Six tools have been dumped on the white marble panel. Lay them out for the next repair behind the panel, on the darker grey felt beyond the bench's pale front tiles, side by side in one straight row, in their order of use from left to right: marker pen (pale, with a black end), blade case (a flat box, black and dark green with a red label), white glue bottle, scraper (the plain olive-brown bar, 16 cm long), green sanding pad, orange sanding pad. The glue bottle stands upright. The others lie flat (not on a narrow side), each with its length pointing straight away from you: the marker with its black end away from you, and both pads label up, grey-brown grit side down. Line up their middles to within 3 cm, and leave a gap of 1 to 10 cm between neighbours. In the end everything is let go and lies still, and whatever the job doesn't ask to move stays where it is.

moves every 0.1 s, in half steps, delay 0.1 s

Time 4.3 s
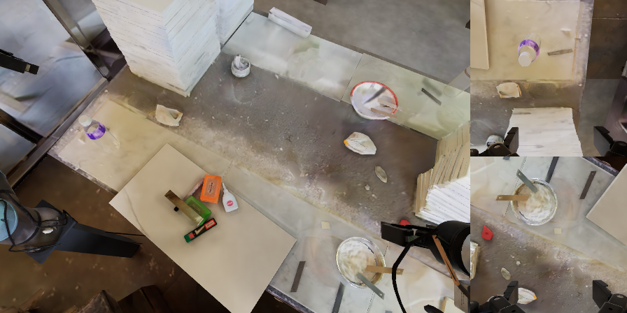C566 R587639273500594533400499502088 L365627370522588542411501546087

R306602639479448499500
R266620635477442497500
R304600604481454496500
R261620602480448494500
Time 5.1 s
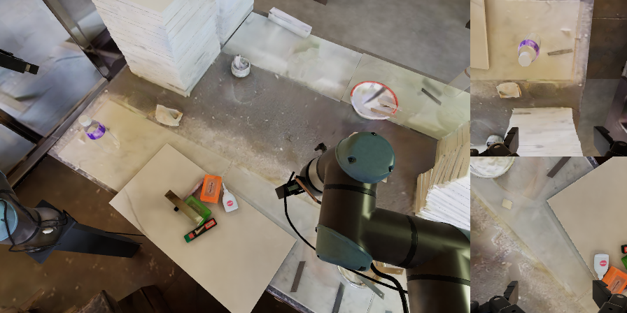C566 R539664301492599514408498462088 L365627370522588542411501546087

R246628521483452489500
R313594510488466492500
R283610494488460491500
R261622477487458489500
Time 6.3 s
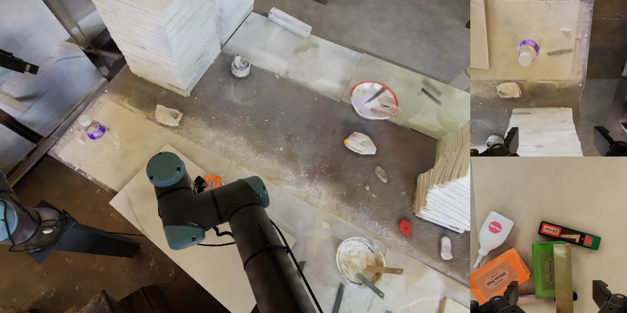C566 R465703295501600498435500424088 L365627370522588542411501546087

R473516490
R487508497
R494504499
hold
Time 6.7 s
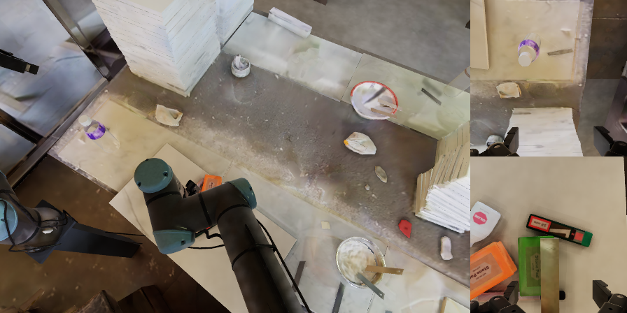C566 R460705293503600498437500422088 L365627370522588542411501546087

hold
hold
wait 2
R499502504500498502460
R498506509501498504460
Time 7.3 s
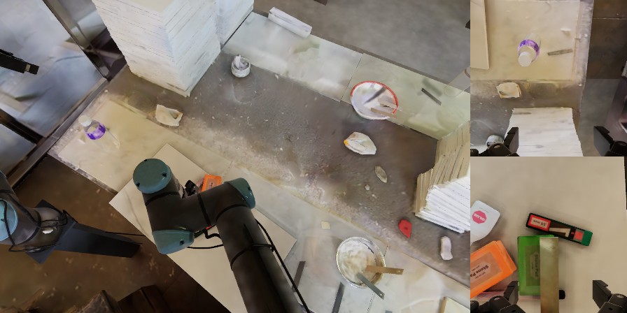C566 R460705293503600498437500422088 L365627370522588542411501546087

R497508513503498505460
R495512515503498505490
R498522511503498503462
R499532506501500504478
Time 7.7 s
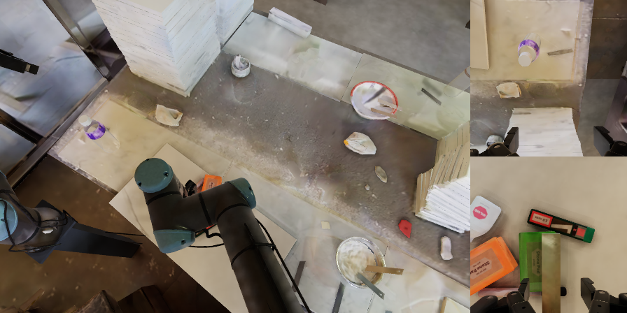C566 R459706295501600500438500422057 L365627370522588542411501546087

R501540504500500502493
R502544502500500502495
R502540500
R502534500
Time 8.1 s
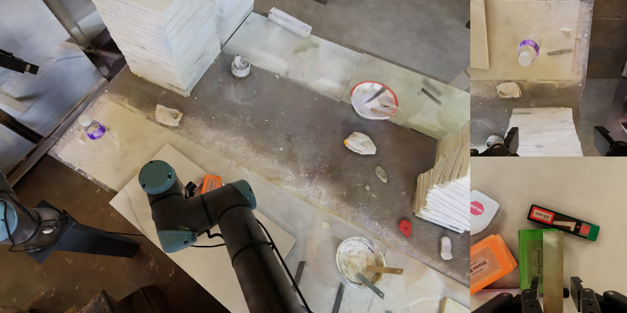C566 R459710295500600500438500422041 L365627370522588542411501546087

R502530498
R503526497
R503518497
R503512497
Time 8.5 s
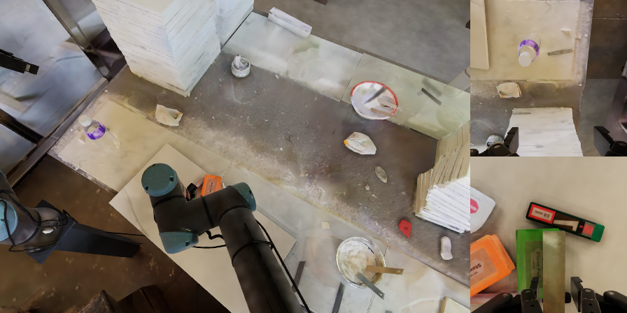C566 R459714295500600501438500422042 L365627370522588542411501546087

R502508498498500500460
R502506500498500500460
R502504500498500500460
hold
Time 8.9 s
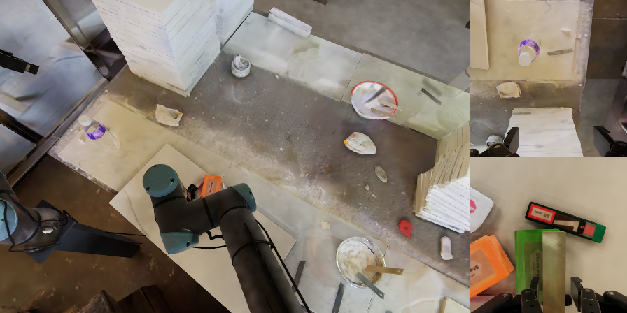C566 R459715295500600500438500422038 L365627370522588542411501546087

R502500500500500500466
R502500500500500500472
R502500500500500500472
R502500500500500500472
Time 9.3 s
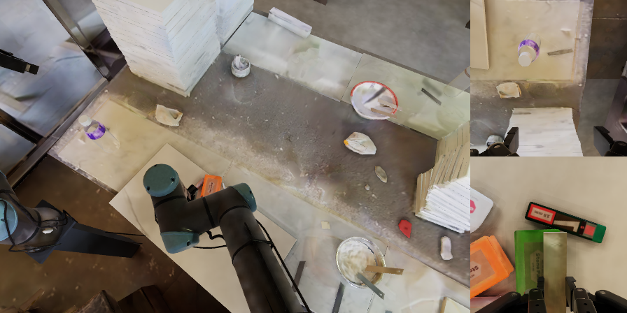C566 R459715295500600500438500422028 L365627370522588542411501546087

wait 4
R500488498
R500474498
R500464498
R498454500
R497448503
R497448503
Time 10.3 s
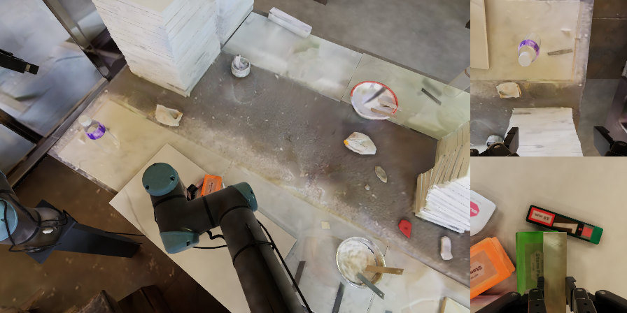C566 R460712295500600500438500422028 L365627370522588542411501546087

R498446502
R498458502
R498470500
R498482500
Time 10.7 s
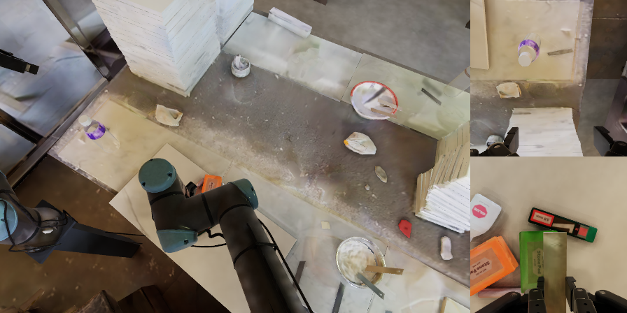C566 R460706295500600500438500422028 L365627370522588542411501546087

R498488500
R498492502
R498494502
R498496502
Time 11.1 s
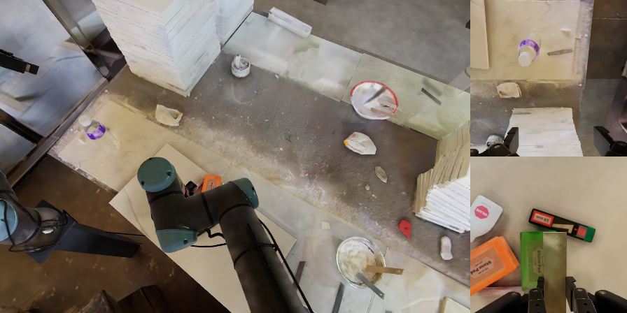C566 R460705295500600500438500422028 L365627370522588542411501546087

R498496502
R498496502
R498496502
R498496500
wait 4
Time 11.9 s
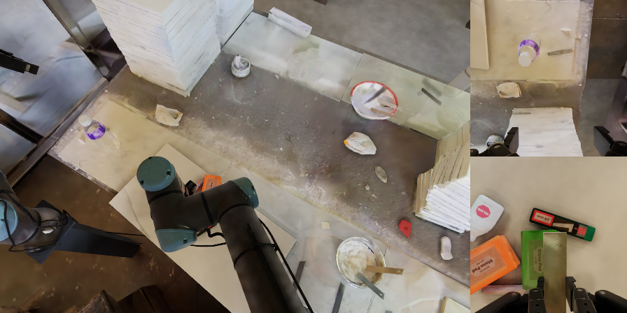C566 R459704295500600500438500422028 L365627370522588542411501546087

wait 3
R504502509500504500490
R517504537500516500490
R538508577500532500490
R566514627500554498490
R598520670500576498490
R633526706500594500490
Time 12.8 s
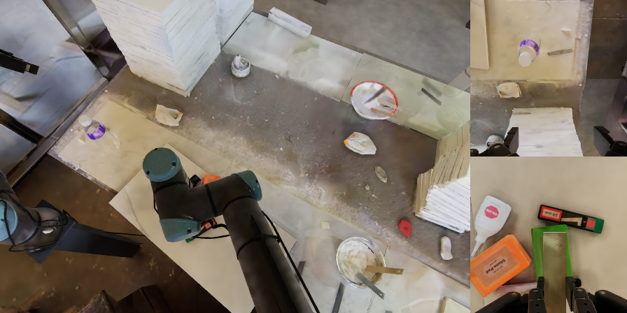C566 R463705303500600500429500429028 L365627370522588542411501546087

R614522667500578500490
R640528681498588500490
R667534692498596500490
R638530653498578500490
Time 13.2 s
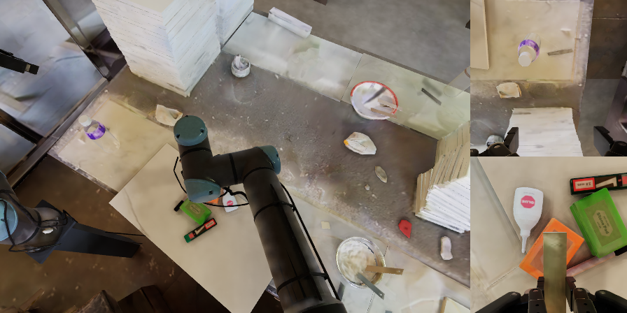C566 R477707325500600500409500459028 L365627370522588542411501546087

R667538665500588500490
R689544664500596500490
R656538628500576500490
R677542630500582500490
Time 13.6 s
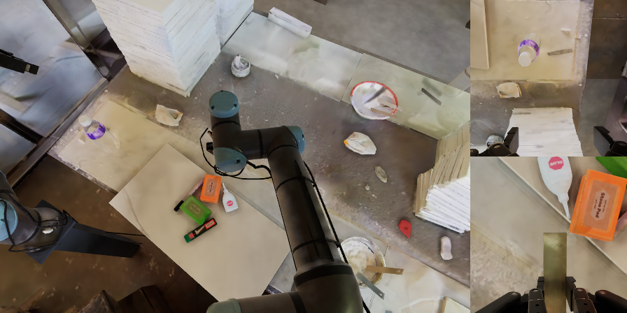C566 R496711345500600500400500495028 L365627370522588542411501546087

R683546620500582500490
R688548613498582500490
R676544597498576500490
R642538572498560500490
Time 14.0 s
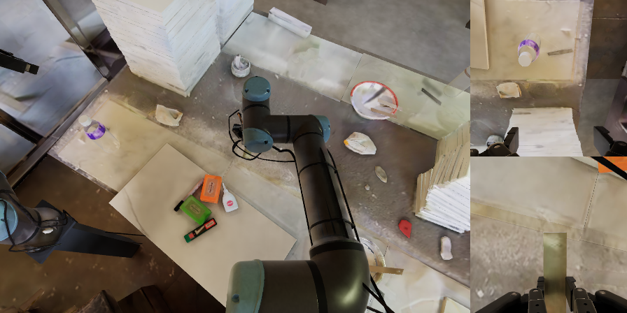C566 R517715360500600500404500528028 L365627370522588542411501546087

R597526546500540500490
R557518526500524500490
R532512513500512500490
R516508507
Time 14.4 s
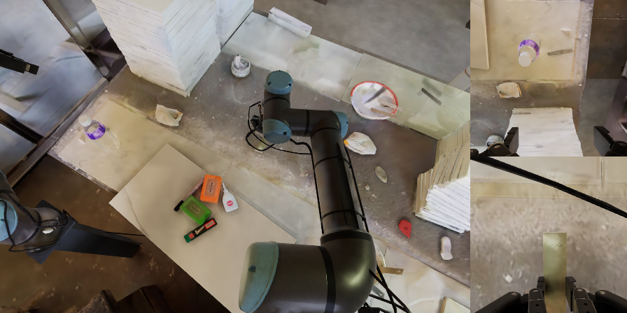C566 R531718367500600500412500547028 L365627370522588542411501546087

R509508502
R504506501
R504506501
R504506501
R504506501
R504506499
R504506499
R502506500
R502504500
R502504500
R502504500
R502504500
R502504500
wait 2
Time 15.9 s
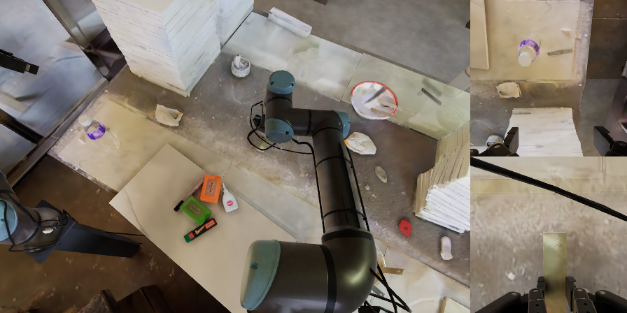C566 R532719368500600500412500548028 L365627370522588542411501546087

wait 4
R500510500
R500520500
R500528500
R500532500
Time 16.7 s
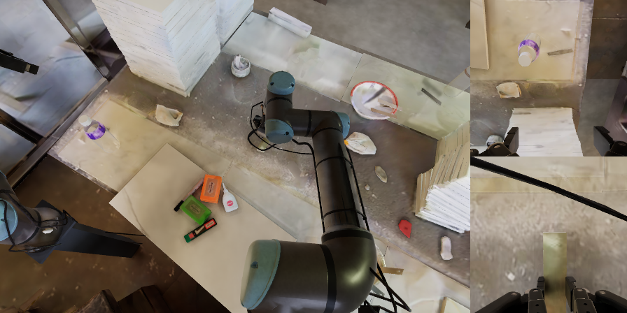C566 R532720368500600500412500548028 L365627370522588542411501546087

R500534500
R500532500
R500528500
R500522500
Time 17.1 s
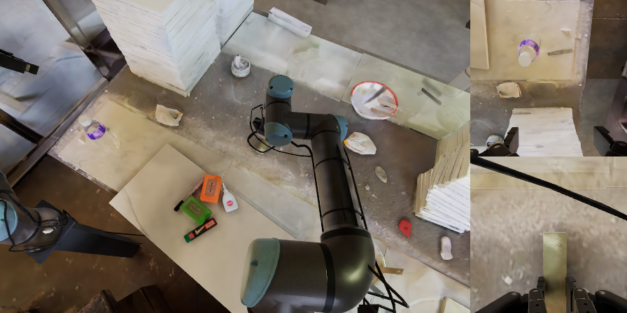C566 R532724368500600500412500548028 L365627370522588542411501546087

R500518500
R500512500500500500518
R500508500500500500518
R500504500500500500518
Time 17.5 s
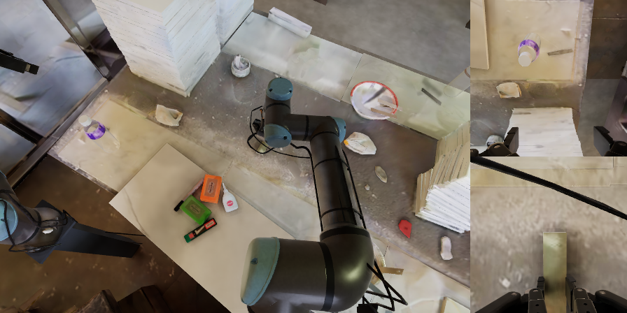C566 R532726368500600500412500548028 L365627370522588542411501546087

R500504498500500500518
R500504498500500500518
hold
hold
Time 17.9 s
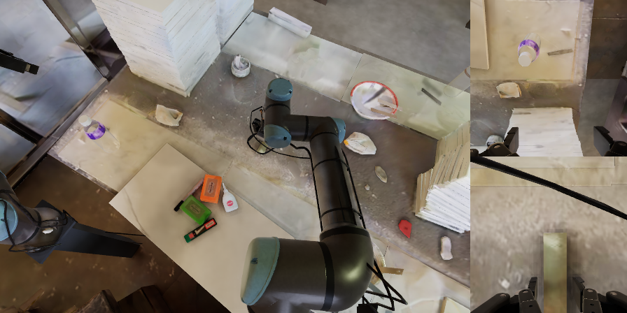C566 R532727368500600500412500548046 L365627370522588542411501546087

hold
hold
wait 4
R500484500500500500536
R500472500500500500536
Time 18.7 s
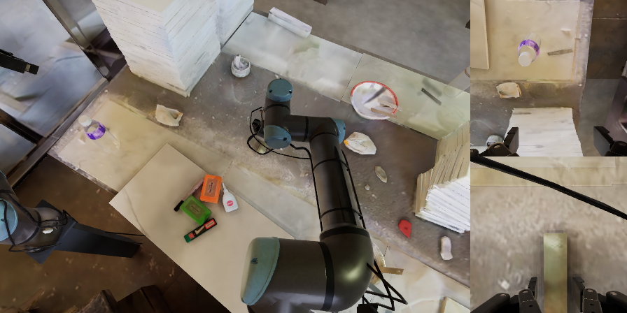C566 R532727368500600500412500548046 L365627370522588542411501546087

R500462500500500500536
R498454502500500500536
R498462502500500500528
R498472502500500500513
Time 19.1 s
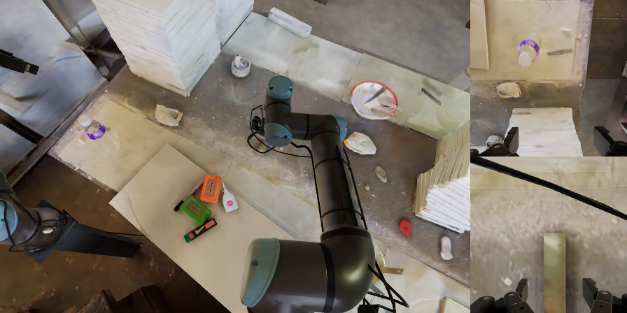C566 R532724368500600500412500548075 L365627370522588542411501546087

R500482500
R500490500
R500494500
hold
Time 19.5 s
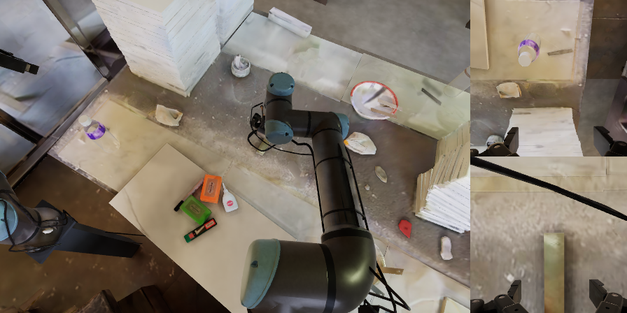C566 R532721368500600500412500548082 L365627370522588542411501546087

hold
R484498493500498500500
R446490471500492500500
R391480435500482500500
R333470390500470500500
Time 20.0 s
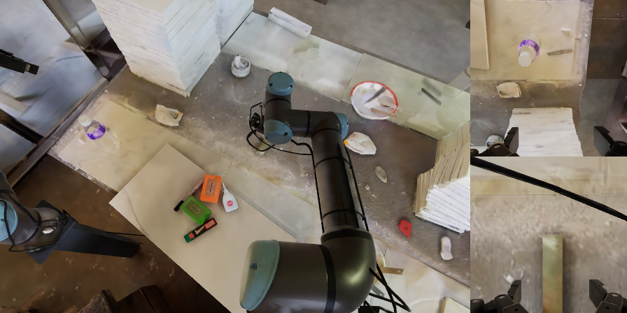C566 R530720367500600500412500547082 L365627370522588542411501546087

R290460343502462500500
R326468365502468500500
R314468333502464500500
R317472310502462500500
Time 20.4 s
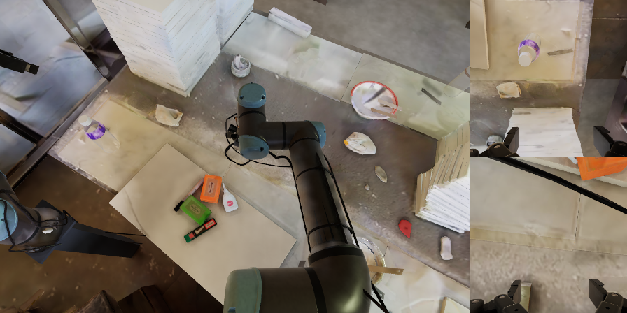C566 R509716352500600500407500536082 L365627370522588542411501546087

R358480344500470500500
R363482330500468500500
R381486338500472500500
R404490360500476500500
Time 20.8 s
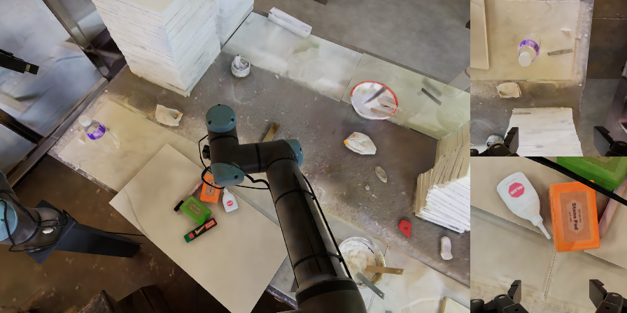C566 R490712332500600501403500522082 L365627370522588542411501546087

R434494398500482500500
R461498435500488500500
R479502464500494500500
R490504482
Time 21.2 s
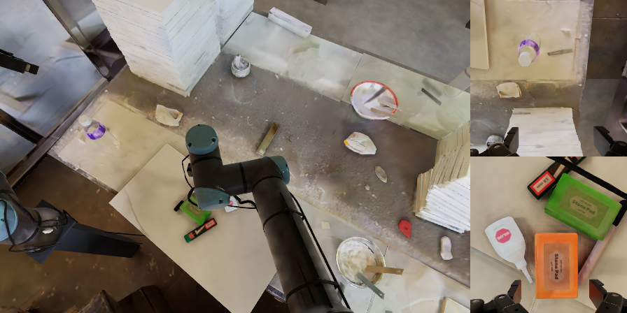C566 R481711319500600501401500514082 L365627370522588542411501546087

R494504491
R497504495
R497504497
hold
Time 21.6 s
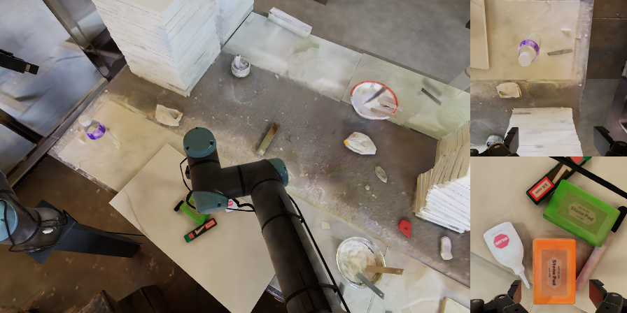C566 R480711317500600501401500514082 L365627370522588542411501546087

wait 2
R500514498
R500526498
R500536498
R500546498
R500546498
R500540500
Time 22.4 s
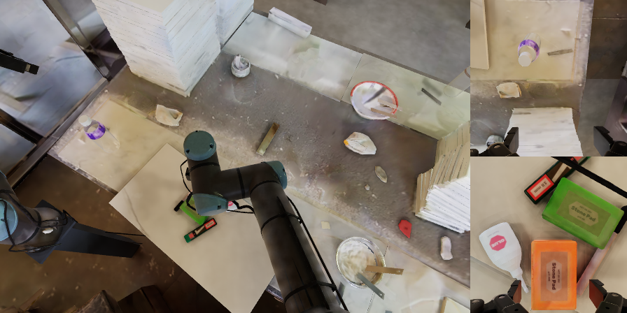C566 R480714317500600501401500514082 L365627370522588542411501546087

R500532500
R500528500
R500524500
R500518500
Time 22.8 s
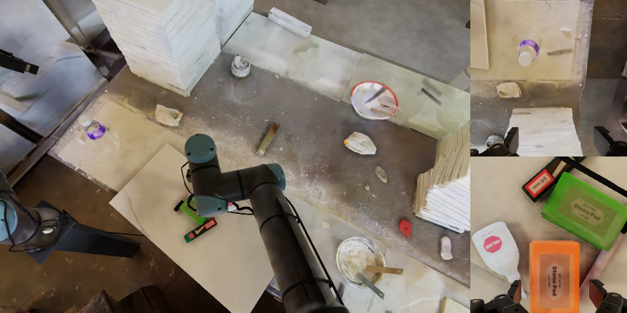C566 R480718317500600501401500514082 L365627370522588542411501546087

R500514500
R500510500500500498460
R502508500500500498460
R502506500500500500460
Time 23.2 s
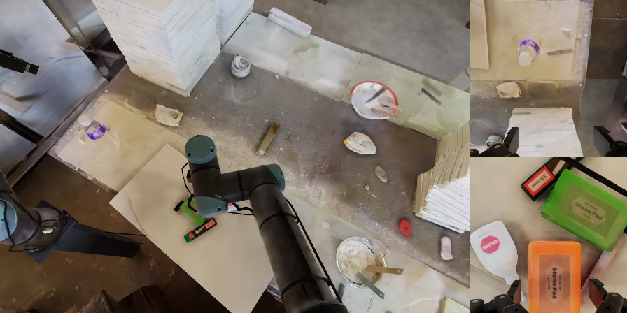C566 R479719317500600501401500514082 L365627370522588542411501546087

hold
R502502500500500500460
R502502500500500500460
R502502500500500500460
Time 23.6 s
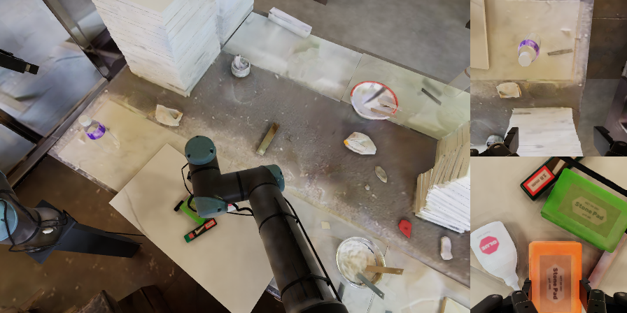C566 R479720317500600501401500514057 L365627370522588542411501546087

R502500500500500500460
R502500500500500500460
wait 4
R500488500
R500476500
R500464500
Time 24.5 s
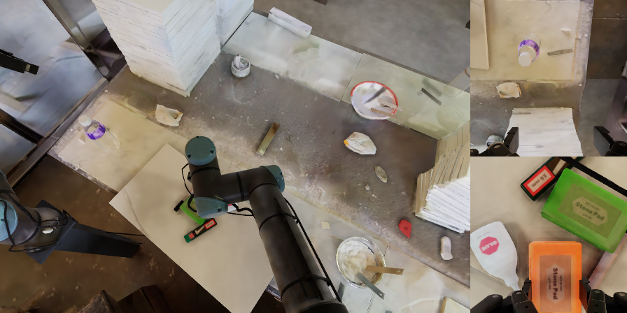C566 R480720317500600501401500514057 L365627370522588542411501546087

R500454502
R498450502
R498448502
R498446502
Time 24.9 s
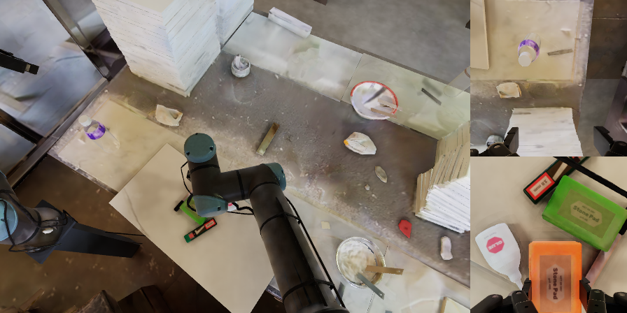C566 R480715317500600501401500514057 L365627370522588542411501546087

R498446502
R498458502
R498470502
R500482502
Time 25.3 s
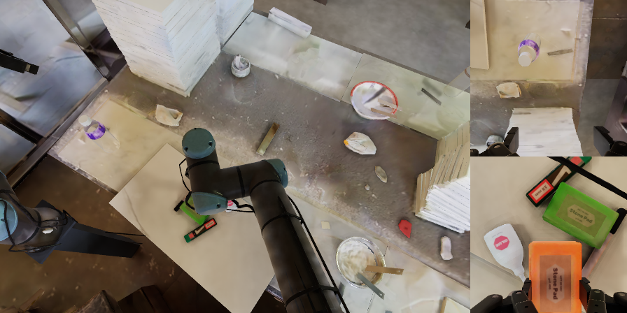C566 R480710317500600501401500514057 L365627370522588542411501546087

R500490502
R500494502
hold
hold
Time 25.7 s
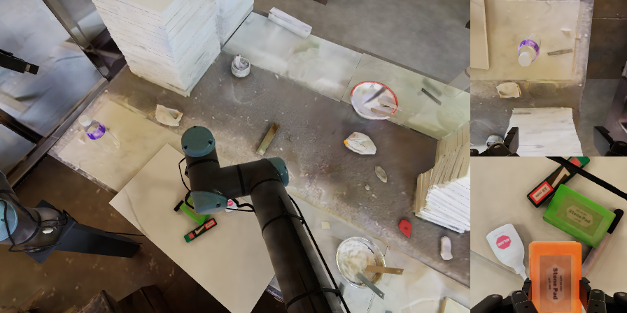C566 R480708317500600501401500514057 L365627370522588542411501546087

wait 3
R520504516500502500490
R582512555500510500490
R674524606498522500490
R783540651498534500490
R751536627498530500490
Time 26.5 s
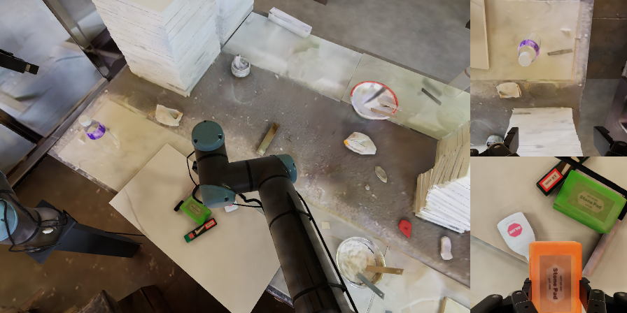C566 R489708323500600502402500517057 L365627370522588542411501546087

R693528591498522500490
R745536594498528500490
R688528568498520500490
R777540580498530500490
